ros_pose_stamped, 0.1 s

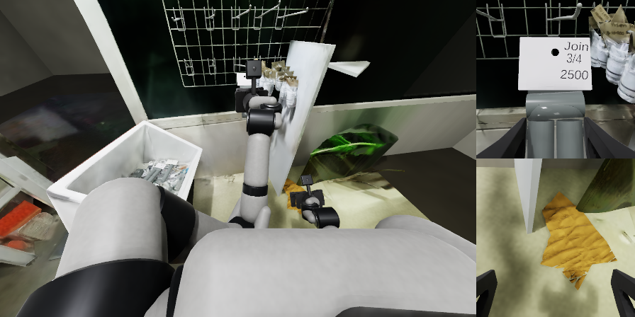R 420 -249 313, 73 -14 -66, -1 -98 20, 89. L 594 31 717, 99 14 -8, 14 -99 0, 42. Base. Camera 63 61 918, 70 0 -71, 0 -100 0
right_pose: {position: {x: 0.4195, y: -0.2494, z: 0.3128}, orientation: {x: 0.911, y: 0.036, z: 0.399, w: 0.093}}
right_gripper: {position: 0.0894}
left_pose: {position: {x: 0.5939, y: 0.0305, z: 0.7168}, orientation: {x: -0.733, y: -0.050, z: -0.676, w: 0.049}}
left_gripper: {position: 0.0418}
base: {forward: 0.0000, left: 0.0000, turn_left: 0.000}

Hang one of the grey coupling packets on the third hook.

right_pose: {position: {x: 0.4197, y: -0.2492, z: 0.3127}, orientation: {x: 0.911, y: 0.036, z: 0.399, w: 0.093}}
right_gripper: {position: 0.0893}
left_pose: {position: {x: 0.5944, y: 0.0106, z: 0.7243}, orientation: {x: -0.731, y: -0.051, z: -0.679, w: 0.043}}
left_gripper: {position: 0.0386}
